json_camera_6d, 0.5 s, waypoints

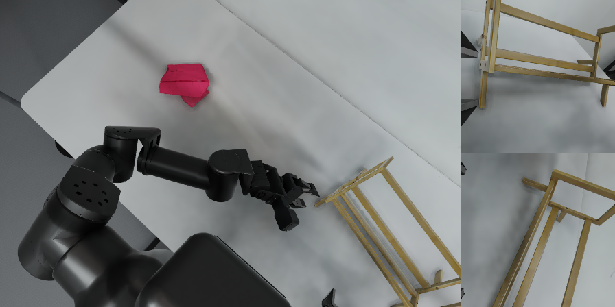R 332 390 843, 34 -58 74, 90 42 -9, 107. L 227 131 900, 77 31 56, -61 62 49, 47. Camera 1052, 0 -22 -98
{"right": {"position": [0.332, 0.390, 0.843], "rotation": [0.263, -0.698, -0.666, 0.902, 0.423, -0.087], "gripper": 0.107}, "left": {"position": [0.227, 0.131, 0.900], "rotation": [0.195, 0.718, -0.668, -0.607, 0.623, 0.493], "gripper": 0.047}}

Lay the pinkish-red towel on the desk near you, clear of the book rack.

{"right": {"position": [0.332, 0.390, 0.843], "rotation": [0.263, -0.698, -0.666, 0.902, 0.423, -0.087], "gripper": 0.107}, "left": {"position": [0.164, 0.071, 0.903], "rotation": [0.395, 0.655, -0.644, -0.589, 0.718, 0.370], "gripper": 0.054}}
